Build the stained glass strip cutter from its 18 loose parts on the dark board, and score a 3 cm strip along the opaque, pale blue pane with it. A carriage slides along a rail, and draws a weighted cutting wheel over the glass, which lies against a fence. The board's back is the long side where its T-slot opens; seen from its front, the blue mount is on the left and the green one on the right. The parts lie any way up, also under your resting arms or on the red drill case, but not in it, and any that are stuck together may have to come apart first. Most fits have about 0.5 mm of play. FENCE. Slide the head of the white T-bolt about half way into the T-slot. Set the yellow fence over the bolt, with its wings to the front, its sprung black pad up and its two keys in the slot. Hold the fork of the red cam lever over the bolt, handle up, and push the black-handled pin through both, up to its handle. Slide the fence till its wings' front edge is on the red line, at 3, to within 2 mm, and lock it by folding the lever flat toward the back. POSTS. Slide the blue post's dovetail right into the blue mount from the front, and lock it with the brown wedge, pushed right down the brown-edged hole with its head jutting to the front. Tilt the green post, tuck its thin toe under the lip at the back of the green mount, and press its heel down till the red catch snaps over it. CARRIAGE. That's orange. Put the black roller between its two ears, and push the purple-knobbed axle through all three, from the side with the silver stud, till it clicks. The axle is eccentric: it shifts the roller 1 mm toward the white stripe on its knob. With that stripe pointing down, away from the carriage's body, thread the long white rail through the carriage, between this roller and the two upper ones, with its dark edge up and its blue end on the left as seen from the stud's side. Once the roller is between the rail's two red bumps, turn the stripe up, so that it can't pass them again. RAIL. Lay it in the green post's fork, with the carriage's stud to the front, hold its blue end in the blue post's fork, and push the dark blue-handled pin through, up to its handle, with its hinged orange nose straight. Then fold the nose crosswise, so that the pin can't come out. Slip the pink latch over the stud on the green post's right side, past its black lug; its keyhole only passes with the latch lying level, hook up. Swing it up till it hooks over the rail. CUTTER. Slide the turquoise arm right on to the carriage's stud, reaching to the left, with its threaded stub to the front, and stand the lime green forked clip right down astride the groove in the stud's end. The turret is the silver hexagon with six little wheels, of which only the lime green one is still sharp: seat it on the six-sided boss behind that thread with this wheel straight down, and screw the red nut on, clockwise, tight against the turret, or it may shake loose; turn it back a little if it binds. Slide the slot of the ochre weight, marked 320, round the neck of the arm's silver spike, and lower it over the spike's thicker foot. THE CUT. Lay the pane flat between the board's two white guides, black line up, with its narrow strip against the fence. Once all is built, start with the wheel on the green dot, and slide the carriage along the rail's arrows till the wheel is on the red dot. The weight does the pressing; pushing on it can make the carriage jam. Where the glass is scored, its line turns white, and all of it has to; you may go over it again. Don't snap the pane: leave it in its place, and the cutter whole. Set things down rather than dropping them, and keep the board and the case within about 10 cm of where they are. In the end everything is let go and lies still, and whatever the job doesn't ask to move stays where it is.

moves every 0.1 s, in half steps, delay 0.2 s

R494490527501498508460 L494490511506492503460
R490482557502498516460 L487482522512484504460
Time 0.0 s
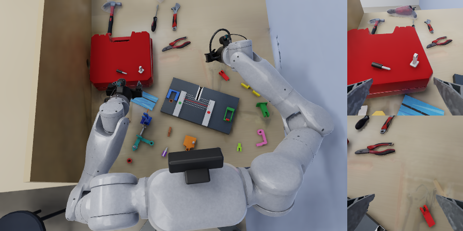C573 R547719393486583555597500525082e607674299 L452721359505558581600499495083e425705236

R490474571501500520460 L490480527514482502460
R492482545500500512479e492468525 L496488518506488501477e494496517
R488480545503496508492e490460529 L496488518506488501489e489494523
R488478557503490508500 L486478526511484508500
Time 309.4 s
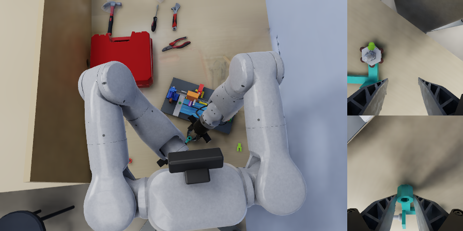C573 R518762304457584468558498418020e552630322 L495753283501600499425500434041e457627312

L426506492500492502500e469482490
L424506495502492502500
L424506491500490500500
L424508491500490502500
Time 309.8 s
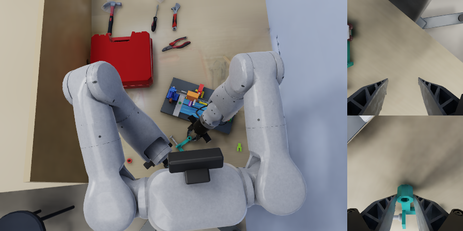C573 R518762304457584468558498418020e552630322 L481755282500600499428500430041e449625310

L424508491500490502500
L424506491500490502500
L428506492500490502500e479488489
L454504494500492502500e493492495
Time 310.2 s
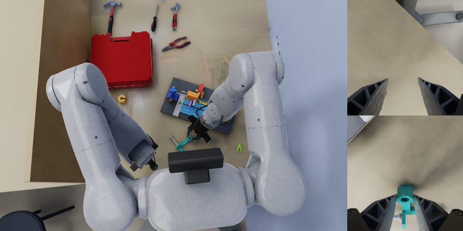C573 R518762304457584468558498418020e552630322 L467757280501600500433500426041e442623308

L462502497
L466502499500496500500
L464504499
L472504500502494500500
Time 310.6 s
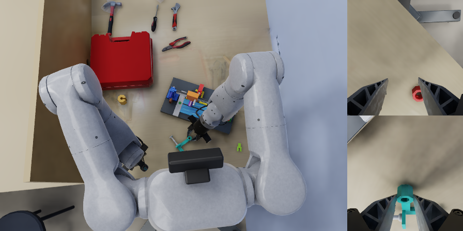C573 R518762304457584468558498418020e552630322 L457758279500600499436499423041e439622306

L478502499
L482500497
L484500500
L486502502500498502500
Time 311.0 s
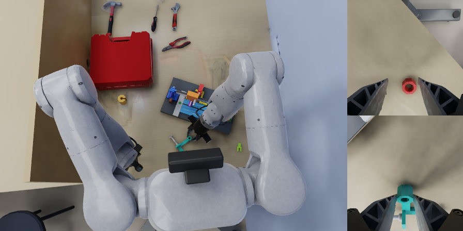C573 R518762304457584468558498418020e552630322 L452758278500600500438500422041e436622305

L486502502
L486502500500496500500
L490500501
L494500501
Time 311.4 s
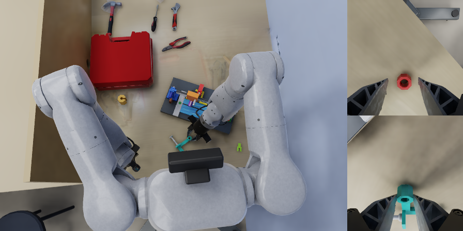C573 R518762304457584468558498418020e552630322 L449759278500600499438499421041e436621305

hold
hold
hold
hold
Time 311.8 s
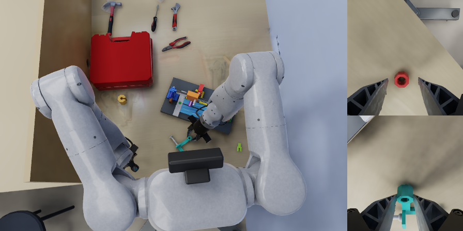C573 R518762304457584468558498418020e552630322 L448759278500600500439499421041e435622304

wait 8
L502508500
L502514502
L502516500500498500500
L502514500
L504514499498496500500
L504514501
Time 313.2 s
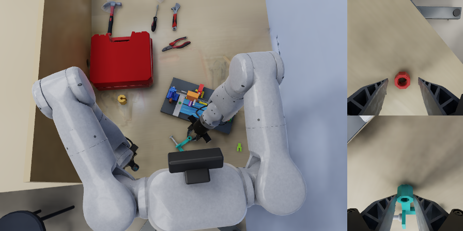C573 R518762304457584468558498418020e552630322 L448761279499600500440500420041e435624305

L502512498
L503506496500500500460
L502502498500500498460
L505500497498500498473
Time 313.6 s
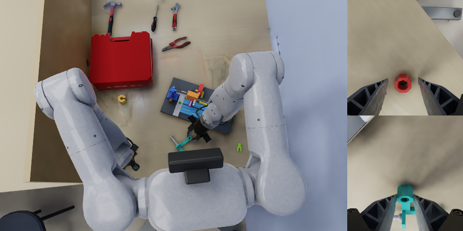C573 R518762304457584468558498418020e552630322 L448763279499600500441499419034e434626305

L500500498500500500479
L500500500500500500479
L502500498500500500479
hold
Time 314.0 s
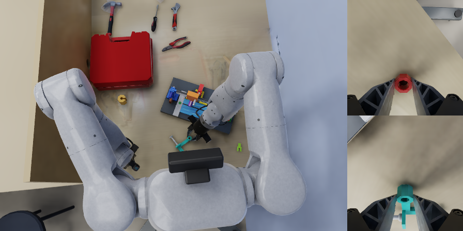C573 R518762304457584468558498418020e552630322 L448764279500600500441500419022e434626305

hold
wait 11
L500486502
L501472506
L515476508497512493490
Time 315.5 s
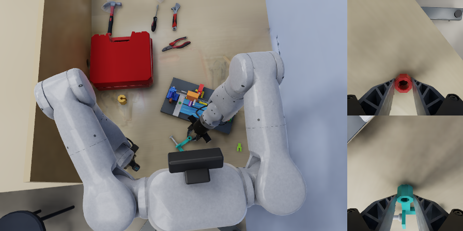C573 R518762304457584468558498418020e552630322 L449763279500600500441500419022e434626305

L529488506494526487490
L534494505492534487490
L533494507492534487490
L535494509494534487490
